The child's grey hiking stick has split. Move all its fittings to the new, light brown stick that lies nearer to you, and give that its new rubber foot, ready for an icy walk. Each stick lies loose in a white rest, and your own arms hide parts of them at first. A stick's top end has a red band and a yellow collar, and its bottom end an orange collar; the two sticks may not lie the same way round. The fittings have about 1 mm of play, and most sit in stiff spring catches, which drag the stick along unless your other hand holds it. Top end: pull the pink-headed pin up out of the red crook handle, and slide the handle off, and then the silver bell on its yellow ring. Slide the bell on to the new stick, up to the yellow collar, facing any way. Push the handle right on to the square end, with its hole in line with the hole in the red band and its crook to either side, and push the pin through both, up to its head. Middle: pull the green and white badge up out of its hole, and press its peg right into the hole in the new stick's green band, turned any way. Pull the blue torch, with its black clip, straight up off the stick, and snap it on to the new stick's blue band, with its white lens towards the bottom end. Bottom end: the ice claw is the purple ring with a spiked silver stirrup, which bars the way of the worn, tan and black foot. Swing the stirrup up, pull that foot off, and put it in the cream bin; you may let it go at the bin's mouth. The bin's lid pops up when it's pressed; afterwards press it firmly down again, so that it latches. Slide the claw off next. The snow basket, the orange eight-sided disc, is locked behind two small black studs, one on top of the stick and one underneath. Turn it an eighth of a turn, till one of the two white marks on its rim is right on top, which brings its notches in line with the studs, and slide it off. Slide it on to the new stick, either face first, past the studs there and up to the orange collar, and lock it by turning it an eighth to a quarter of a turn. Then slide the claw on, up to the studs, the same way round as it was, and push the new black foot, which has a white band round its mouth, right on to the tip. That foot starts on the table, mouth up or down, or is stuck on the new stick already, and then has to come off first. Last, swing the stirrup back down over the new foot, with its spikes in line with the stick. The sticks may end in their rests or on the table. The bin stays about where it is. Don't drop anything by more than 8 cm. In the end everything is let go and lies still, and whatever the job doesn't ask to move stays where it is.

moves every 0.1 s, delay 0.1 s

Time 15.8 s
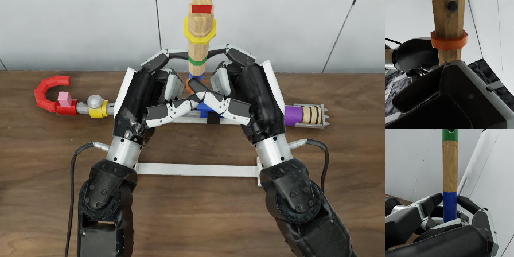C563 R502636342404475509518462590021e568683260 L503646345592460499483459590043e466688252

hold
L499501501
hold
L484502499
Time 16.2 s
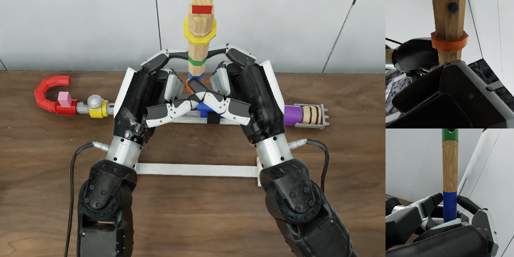C563 R502636342404475509518461590021e568683260 L503646345592460499483460590043e464689252

L470503497e470506498
L460506494e464510493
L458511491499496502500
Re506496503 L463511489499496501500
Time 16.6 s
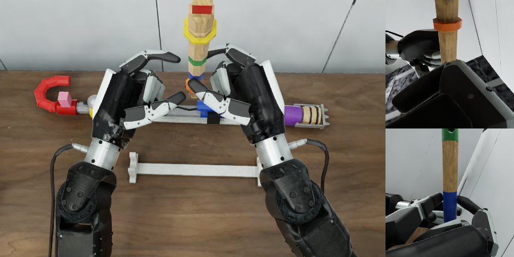C563 R502636342404475509518461590021e569682261 L491647343592460500482459590043e457691250

R501501500500501497490e511495504 L468511483499496500500
R502501499501503494490 L469513478499495500500e480513472
R503499499501503493490 L469514474499494500500e480513467
R502499499501502495490 L479512484499495501500
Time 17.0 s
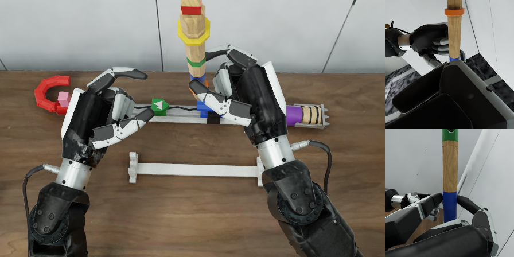C563 R502637342403480512519461590021e572681261 L479649336591459505477459588043e451695243

R502500499501503494490 L481511482499496501500
R503502500500504492490e517489507 L478511478500495500500
R503502499500504490490e521485509 L473512473500494500500
R504502499501504488490 L470517474499493501500
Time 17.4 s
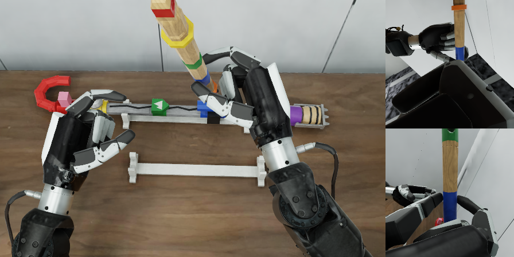C563 R504639342402490517519460589021e576679262 L473653329591459510473459587043e446698233

R503502498502504488490 L469517474499493503500e483506463
R503504498501505488490 L471516475499493503500e481504465
R505507498501506486490e525474514 L474520477497493508500
R505509498501507484490e538451525 L477525479496493511500
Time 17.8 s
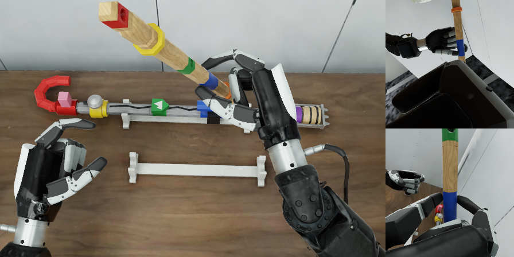C563 R505641341403506524519458589021e583671266 L462658320592464518467459585043e441699222

R505512498502507481490 L482522486497494511500
R505512498503506480490 L487518491497496509500
R504515498502506481490 L493509496499498505500
R503517498502506481490e504443527 L496503498
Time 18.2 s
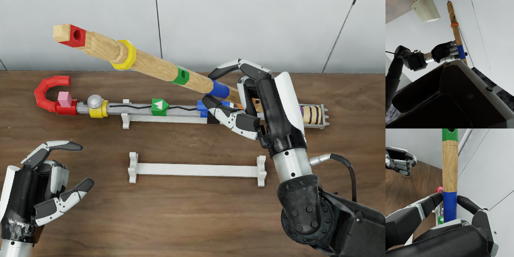C563 R508648341410527533518455587021e592654274 L458665316594476523468458585043e437699215

R503518498502506480490 L498501499
R504518500502502482490
R502509501502500490490 L498501500
R503502502502500496490 L498501500e493499498
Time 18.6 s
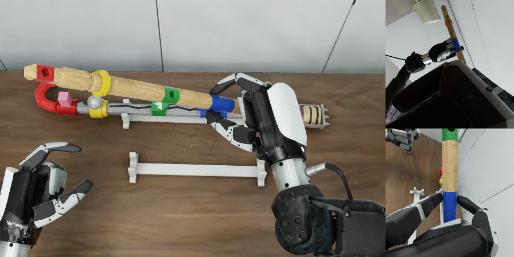C563 R509656339418545536511452587021e593640281 L458665316594476523468457585043e436699214

R502498503 Le493499498
R502497503
R502497503
R502497503
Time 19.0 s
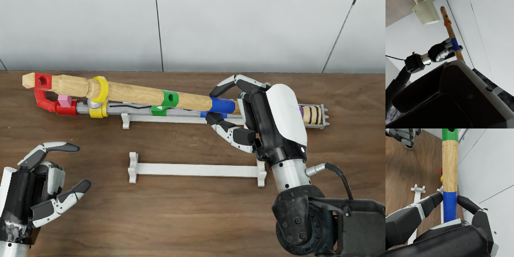C563 R509656340419546536511451587021e593639281 L457665316594476524468457584043e435699214

R502497503
R502498503
R502498503
R502498502
R501498502
R502498502
R502498502
R502498502
R502498503
R502498503
R501498502
R501498501
R501498502
R501498502
R501498501
hold
hold
R501499502
R501499502
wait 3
R503502501501498499490
R506505502503495497490
R510509504504493496490
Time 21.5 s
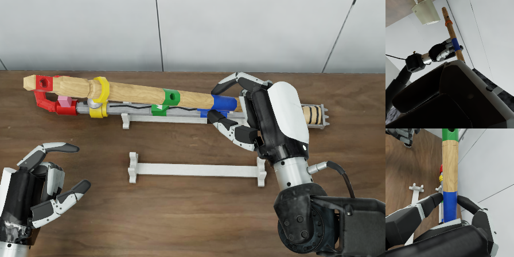C563 R510656340418546535507448585021e595639280 L457665316594476524468457584043e435699214

R512511505504493495490
R511509505503495496490
R509507504503496497490
R506506503503496498490
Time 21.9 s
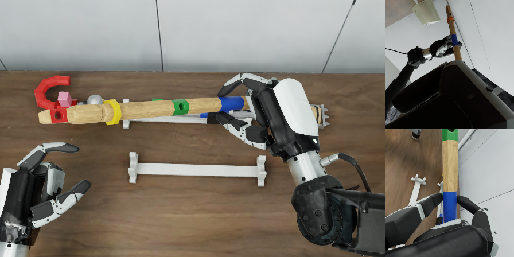C563 R513659342418549531497443582021e598637278 L457665316594476524468457584043e435699214

R506506502502496498490
R507507502502496497490
R506505502501497498490
R505505502501498499490
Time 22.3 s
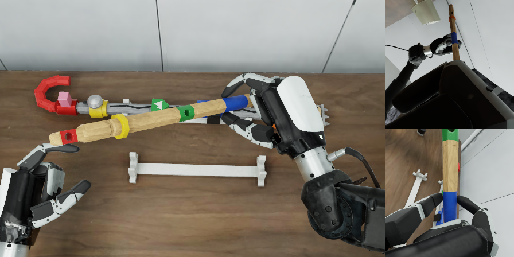C563 R515661342419551528491441580021e600636277 L457665316594476524468457584043e435699214

R504504501501498499490
R502503500
R502503500
hold
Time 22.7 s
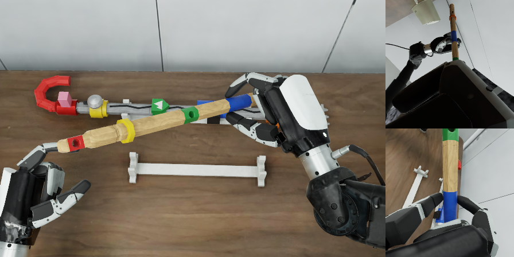C563 R516661343419552527489440579021e601637277 L457665316594476524468457584043e435699214

hold
Re504514493
Re506527487
R502501501e506535483
R503503500e503538481
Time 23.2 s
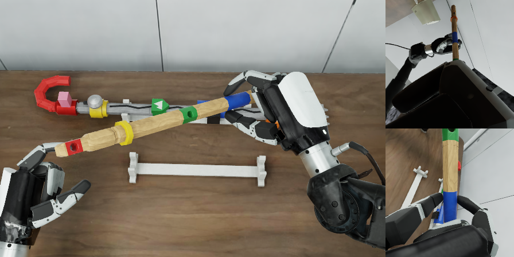C563 R516660343419552527487439578021e602641274 L457665316594476524468457584043e435699214

R501503499e500539481
R500502499499501503490e496539481
R501503500498501503490e493538481
R501503500498501502490e490537481
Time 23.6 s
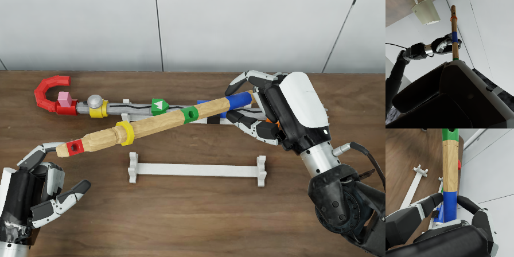C563 R516660343419552527487439578021e601656267 L457665316594476524468457584043e435699214

R502502500498501502490e488536481
R502502500498501503490e485535482
R501502500498501503490e482534482
R501502500498501503490e478533483
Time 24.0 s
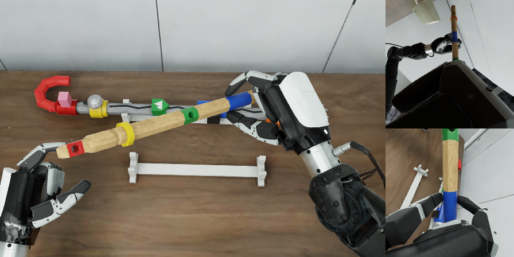C563 R516660343420553527486439578021e596668261 L457665316594476524468457584043e435699214

R501502500498501503490e476532483
R501501500498501503490e474530484
R500500499499501503490e471527485
R500499498499500503490e469525486
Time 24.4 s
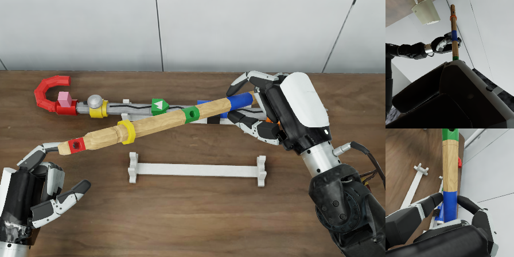C563 R517662343420554528487440579021e586679256 L457665316594476524468457584043e435699214

R499499498499500503490e467523487
R500499499499501503490e465520489
R499499499499500503490e464518490
R499498498499500503490e462515491
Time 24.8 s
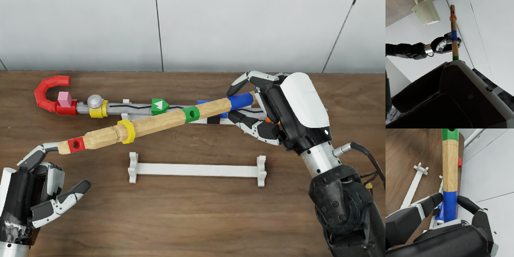C563 R517662343420554528487440579021e575686253 L457665316594476524468457584043e435699214

R499498499499500503490e465512493
R499498499500500504490
R499498499500500503490
hold
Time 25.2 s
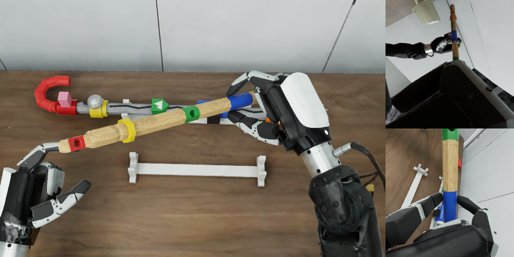C563 R517661343419552528488440579021e566689251 L457665316594476524468457584043e435699214

R499500498
R498500498
R498500498
R498499498
R498499498
R499499499
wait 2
R499507497497503497490
R499512496495507494490
R497516493493510491490
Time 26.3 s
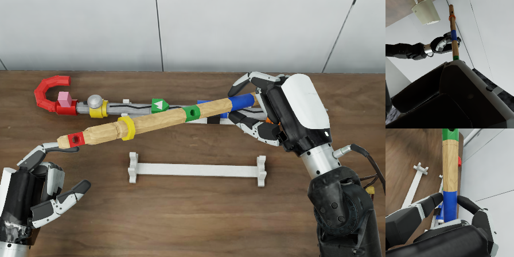C563 R518663343423557531491443582021e563690250 L457665316594476524468457584043e435699214

R493518491493511490490e471508489
R492518490492511490490e463508489
R490518490491511492490
R493518491492511491490
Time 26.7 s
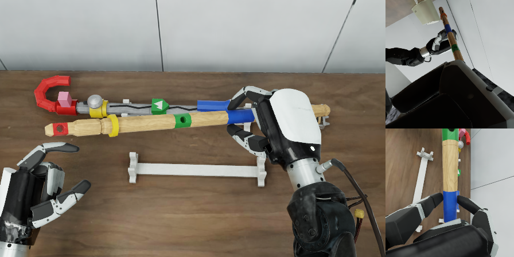C563 R518672341440572535497454589021e554692247 L457665316594476524468457584043e435699214

R492518491493509490490
R490522490491507490490
R490526490489507489490e463498491
R491528490489505488490e467497492
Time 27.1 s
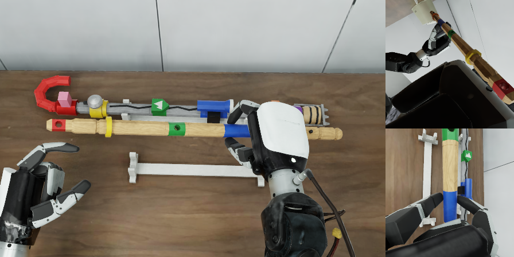C563 R518681338460585533503465594021e543692244 L457665316594476524468457584044e435699214

R489526490490502490490
R492520493492501492490
R494516495494501493490e477496494
R494514496495501494490e474495493
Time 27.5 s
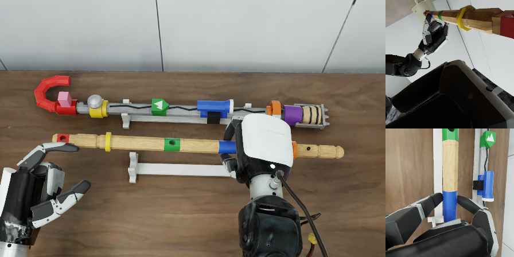C563 R517690336473593524502476597021e534692242 L457665316594476524468457584044e435699214

R493512496495501497490
R495510497496501497490
R498509498497501497490
R497506498e489497496
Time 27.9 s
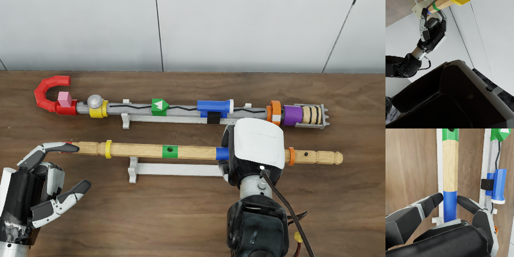C563 R516694335478596519503481598021e528690241 L457665316594476524468457584044e435699214

R497506498498501498490e488497496
R497507499498501498490
R497508499498501498490
R498504500
